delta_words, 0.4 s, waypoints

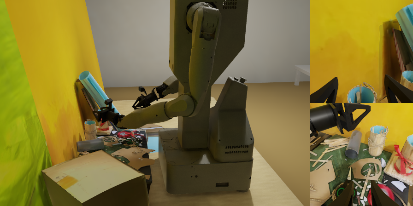R -128 765 2015, -84 38 -40, -43 0 90, 23. L -346 748 1909, -79 -10 60, 60 0 80, 62. Base. Camera 979, 0 34 94, 100 0 0

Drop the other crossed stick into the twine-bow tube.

R right 0 open 1 L right 20 down 4 near 21 tipnear 1 ccw 1 tipright 2 open 9 B500500500
